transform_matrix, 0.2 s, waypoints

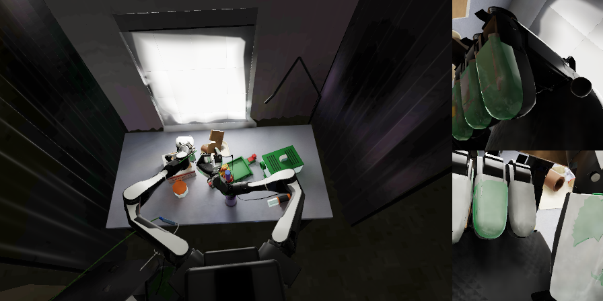R 512 38 216, 84 -50 -20, -41 -84 36, 7, tips 47 88 66, 47 55 69, 23 73 8, 36 71 -7, 49 71 -22. L 550 174 111, 3 -41 -91, 99 15 -3, 47, tips 26 -109 77, 27 -35 81, 18 -73 13, 35 -70 1, 50 -70 -13. Camera -133 8 1280, 51 -2 -86, -9 -100 -2
right matrix: 0.348 -0.415 0.841 0.512 0.219 -0.836 -0.503 0.038 0.911 0.359 -0.201 0.216; gripper: 0.007; thumb: 0.047 0.088 0.066; index: 0.047 0.055 0.069; middle: 0.023 0.073 0.008; ring: 0.036 0.071 -0.007; little: 0.049 0.071 -0.022
left matrix: -0.152 0.988 0.034 0.550 0.899 0.153 -0.410 0.174 -0.411 -0.032 -0.911 0.111; gripper: 0.047; thumb: 0.026 -0.109 0.077; index: 0.027 -0.035 0.081; middle: 0.018 -0.073 0.013; ring: 0.035 -0.070 0.001; little: 0.050 -0.070 -0.013

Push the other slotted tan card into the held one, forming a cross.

right matrix: 0.417 -0.524 0.743 0.506 0.066 -0.798 -0.600 0.029 0.906 0.299 -0.298 0.203; gripper: 0.000
left matrix: -0.153 0.988 0.036 0.552 0.899 0.154 -0.409 0.170 -0.410 -0.030 -0.912 0.111; gripper: 0.045; thumb: 0.026 -0.110 0.077
